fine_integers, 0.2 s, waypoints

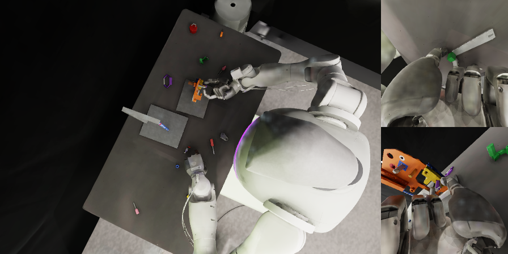R 412 -193 81, 96 23 18, 24 -97 -8, 27, tips -52 -69 199, -49 -102 198, -29 -70 100, -9 -76 95, 8 -85 85. L 278 142 10, -6 -12 -99, 90 -45 0, 26, tips -46 80 194, -44 113 194, -23 78 97, -4 79 90, 17 85 83. Camera 347 107 1089, 4 -9 -100, -90 -44 0
41195,-19321,8109,-18623,-1394,-22201,2690,-5218,-6878,19920,-4894,-10212,19823,-2919,-7031,10011,-911,-7560,9520,846,-8502,8481,27818,14223,1030,26045,16140,-1851,2615,-4555,7953,19354,-4382,11349,19366,-2345,7768,9715,-366,7865,9046,1653,8525,8316

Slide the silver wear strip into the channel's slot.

41194,-19318,8111,-18607,-1395,-22200,2871,-5204,-6912,19908,-4876,-10171,19807,-2919,-7031,10011,-911,-7560,9520,843,-8506,8478,27809,14226,1038,26064,16140,-1830,2496,-4555,7956,19354,-4382,11349,19366,-2348,7772,9709,-366,7865,9046,1652,8526,8316
